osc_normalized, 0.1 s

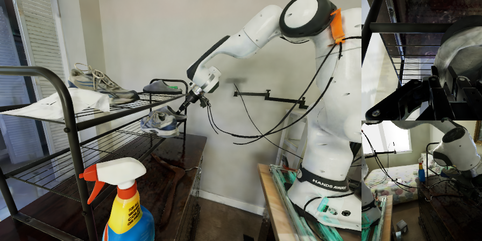R 650 -246 206, 63 4 -78, -9 100 -1, 17. Camera 324 576 405, 34 -90 -28, -93 -36 4

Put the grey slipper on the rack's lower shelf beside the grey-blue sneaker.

[0.003, 0.001, -0.006, 0.000, 0.000, 0.000, 1.00]
